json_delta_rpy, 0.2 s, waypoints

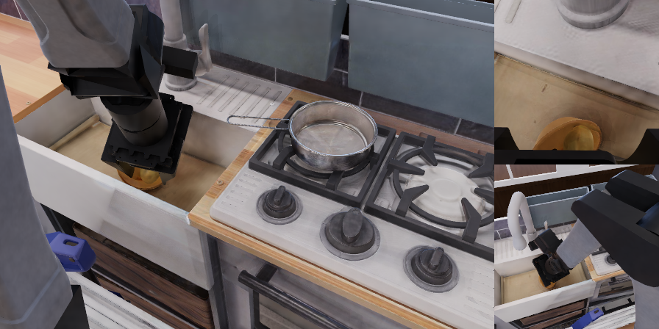R 298 186 -82, 39 32 -86, 35 -92 -18, 47. Camera 11 -155 351, 61 37 -70, 50 -87 -3

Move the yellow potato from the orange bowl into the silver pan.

{"arm": {"position": {"x": 3.7, "y": 3.0, "z": 1.0}, "rotation": {"roll": 0.3, "pitch": -0.2, "yaw": 0.1}}}
